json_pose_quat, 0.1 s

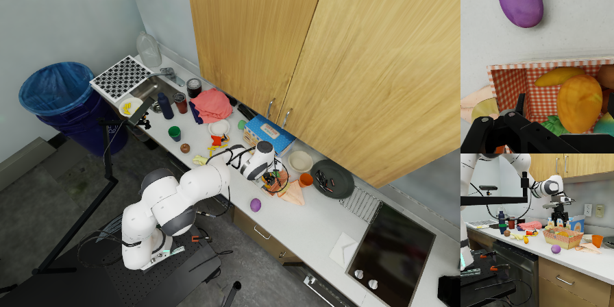R 641 -121 153, 4 -10 -99, -1 99 -10, 87. Camera 222 -325 1277, 30 35 -89, 77 -64 1
{"arm": {"position": [0.641, -0.121, 0.153], "rotation": [0.021, -0.005, 0.999, -0.050], "gripper": 0.087}}

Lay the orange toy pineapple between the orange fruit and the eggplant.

{"arm": {"position": [0.669, -0.104, 0.149], "rotation": [0.022, 0.027, 0.999, -0.016]}}
